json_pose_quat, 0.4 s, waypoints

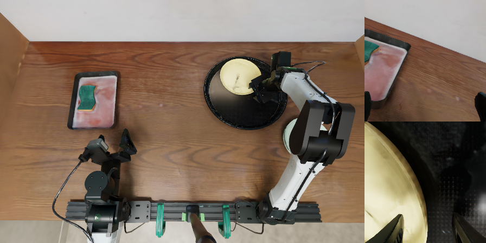R 475 -267 28, 30 16 -94, -81 -47 -34, 43. L 241 266 160, 99 9 -14, 13 -94 31, 92. Camera 63 35 789, 34 1 -94, 1 -100 0
{"right": {"position": [0.475, -0.267, 0.028], "rotation": [0.146, -0.853, 0.493, -0.089], "gripper": 0.043}, "left": {"position": [0.241, 0.266, 0.160], "rotation": [0.075, 0.738, 0.156, 0.652], "gripper": 0.092}}

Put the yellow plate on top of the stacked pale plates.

{"right": {"position": [0.475, -0.267, 0.030], "rotation": [0.146, -0.853, 0.493, -0.092], "gripper": 0.000}, "left": {"rotation": [0.075, 0.738, 0.155, 0.652]}}
